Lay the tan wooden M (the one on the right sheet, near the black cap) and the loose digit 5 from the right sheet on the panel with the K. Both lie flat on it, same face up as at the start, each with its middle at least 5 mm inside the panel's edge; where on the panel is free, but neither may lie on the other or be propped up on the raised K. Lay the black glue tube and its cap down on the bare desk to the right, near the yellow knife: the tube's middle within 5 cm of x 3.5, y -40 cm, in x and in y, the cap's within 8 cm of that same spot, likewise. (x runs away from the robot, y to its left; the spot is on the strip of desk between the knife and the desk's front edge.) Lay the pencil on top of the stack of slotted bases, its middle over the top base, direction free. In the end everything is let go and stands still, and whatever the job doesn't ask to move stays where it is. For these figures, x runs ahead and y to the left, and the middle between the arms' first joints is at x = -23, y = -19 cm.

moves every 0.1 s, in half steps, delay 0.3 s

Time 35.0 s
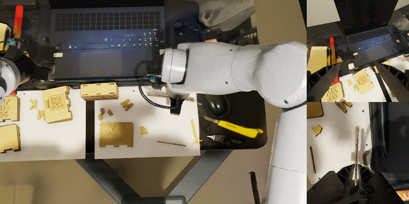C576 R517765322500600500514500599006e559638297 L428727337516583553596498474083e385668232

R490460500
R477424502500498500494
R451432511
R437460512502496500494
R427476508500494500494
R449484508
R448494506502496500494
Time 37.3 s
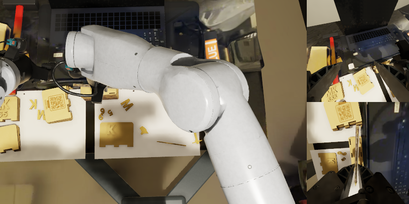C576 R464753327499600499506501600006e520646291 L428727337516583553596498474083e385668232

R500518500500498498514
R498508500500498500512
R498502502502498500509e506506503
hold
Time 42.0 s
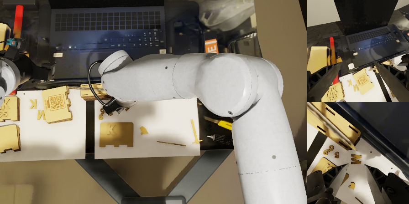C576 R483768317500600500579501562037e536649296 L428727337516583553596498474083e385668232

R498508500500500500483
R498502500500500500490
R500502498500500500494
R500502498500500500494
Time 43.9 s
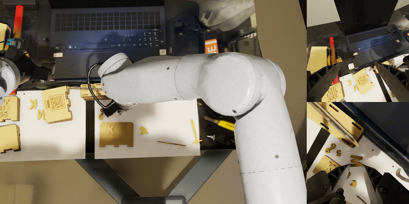C576 R482766312500600500579501561027e538648297 L428727337516583553596498474083e385668232

R497506461e512516502
R497512465e512524502
R498512467
R498512487
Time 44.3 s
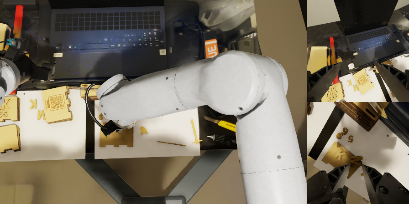C576 R482766302500600501579500562027e538647297 L428727337516583553596498474083e385668232

R500516500
R500512500502500500514
R500506500500500500509
R500502500500500500505
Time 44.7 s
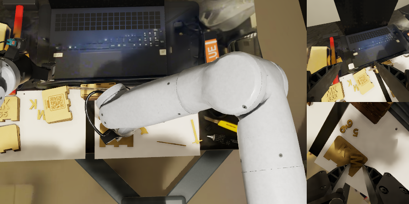C576 R482769298499600499579501562027e540650297 L428727337516583553596498474083e385668232

hold
hold
hold
hold
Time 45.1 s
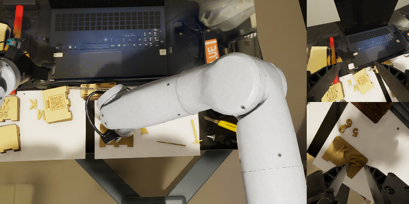C576 R482769298499600500579501561036e539651297 L428727337516583553596498474083e385668232

R500490498
R500478500
R499468504e518490503
R499464504e522490502
R500476502
R500490502
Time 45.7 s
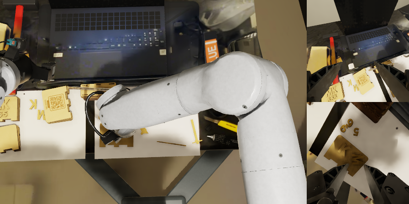C576 R482766298500600500579500562036e540649297 L428727337516583553596498474083e385668232

R500496502
R500498502
hold
hold
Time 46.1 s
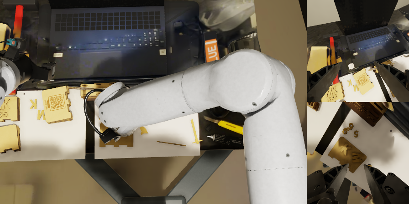C576 R482764298499600500579501562036e541649297 L428727337516583553596498474083e385668232

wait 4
R479496524500512500490
R463496542500522498490
R462498537502518500495
R469502524500514500495e492536498
R473502521500514500495e498542498
R474504517498512502500
R481504515498510502500
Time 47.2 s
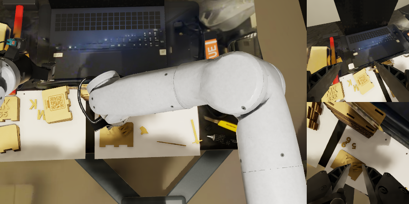C576 R476762306501600501586499551025e539651297 L428727337516583553596498474083e385668232

R484502511500508500500
R486502508500506500500e503532496
R486502508e509538498
R489506502498506502500
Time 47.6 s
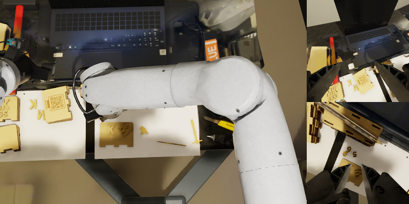C576 R472763310500600500590500544022e538657296 L428727337516583553596498474083e385668232

R493504505500506500500
R491502506500506500500
R489500504e503526496
R494500501e507524497
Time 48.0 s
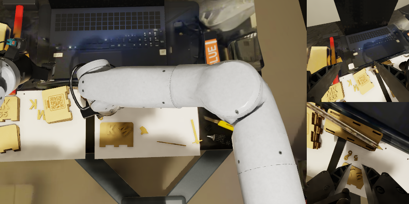C576 R470763312500600500591500541022e538661296 L428727337516583553596498474083e385668232

R497504493
R500504498
hold
hold
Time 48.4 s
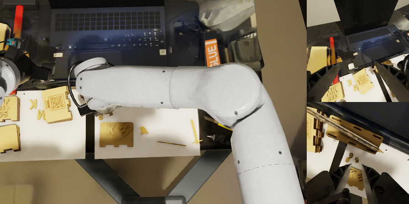C576 R469763312500600500592500540022e538664295 L428727337516583553596498474083e385668232

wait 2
R500522500500502500500
R500540500
R501536496498504500500
R499528494
R498524498e500528492
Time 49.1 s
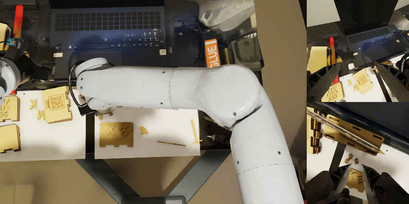C576 R469766313500600501592500539022e537666295 L428727337516583553596498474083e385668232

R500518498500500500485e503524494
R499508494498500502485
R502502498500500500493
hold
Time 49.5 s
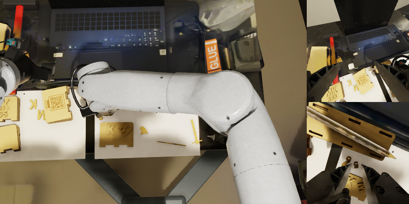C576 R469771312500600500593500538014e537670293 L428727337516583553596498474083e385668232

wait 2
R502494498500500500504
R502486498
R500472502500500500490
R499464504
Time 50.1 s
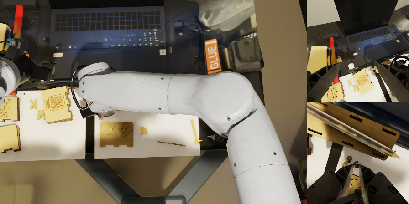C576 R469771312500600500592500538011e537670293 L428727337516583553596498474083e385668232

R499476504
R499490504e506504499
Re504508499
hold
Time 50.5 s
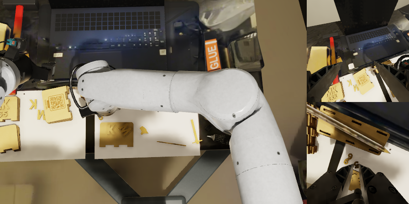C576 R469766312500600500592500538010e538669294 L428727337516583553596498474083e385668232

hold
hold
hold
R509500473
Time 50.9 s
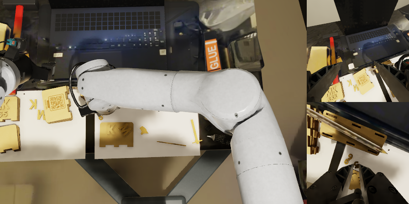C576 R469766312500600500592500538010e540669294 L428727337516583553596498474083e385668232

R516500448
R521502433
R524502431
R521502447
R517508454e521518496
R516514458e520522494
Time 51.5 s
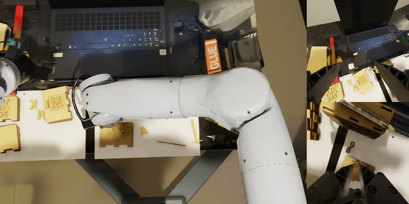C576 R472765300499600500593501538010e544670295 L428727337516583553596498474083e385668232

R509512463
R505514485
R505520497
R502516498500502500514
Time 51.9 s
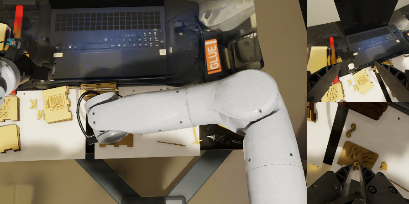C576 R475767292499600500592501538011e547672294 L428727337516583553596498474083e385668232

R500506498500500500510
R498502500500500500507
hold
hold
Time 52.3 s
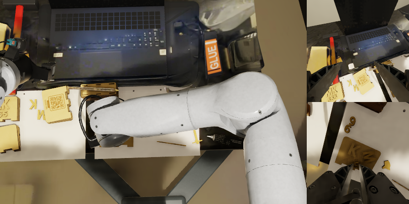C576 R475769292499600500593501538020e548673294 L428727337516583553596498474083e385668232

hold
R500490498
R500480498
R500468502
R499462506
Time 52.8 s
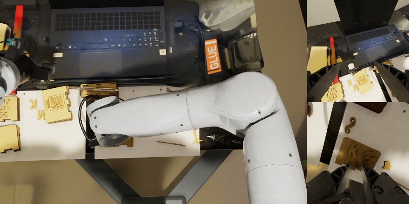C576 R475769292500600500593500538020e548673294 L428727337516583553596498474083e385668232

R499476506
R499490504
hold
hold
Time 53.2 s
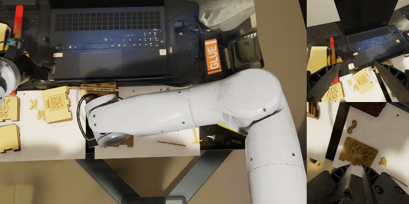C576 R475764292499600500592501538020e548671295 L428727337516583553596498474083e385668232

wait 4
R504468501500500500524
R506436501500500500525
R511412506502500500539
R517406505502500500526
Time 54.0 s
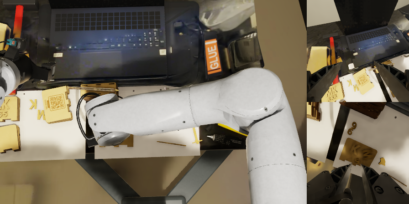C576 R476762291500600499593500538030e550668295 L428727337516583553596498474083e385668232

R511442506502500502514
R503482507
hold
hold
